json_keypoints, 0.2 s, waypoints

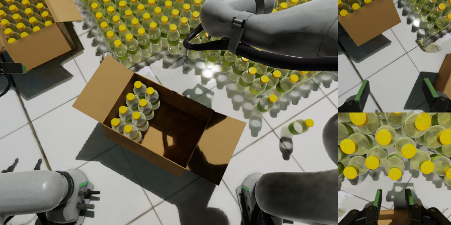R 554 -193 227, 3 -1 -100, -48 -88 -1, 45. L 343 445 370, 44 -2 -90, 3 -100 4, 90. Camera 57 -47 925, 28 3 -96, 2 -100 -3
{"right": {"points": [550.5, -192.2, 346.4, 569.8, -165.0, 226.7, 538.8, -221.9, 226.3]}, "left": {"points": [290.4, 447.7, 477.8, 345.1, 390.3, 372.1, 341.3, 500.5, 368.0]}}

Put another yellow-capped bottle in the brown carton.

{"right": {"points": [569.8, -204.6, 321.4, 583.5, -175.9, 201.2, 554.4, -234.0, 201.6]}}
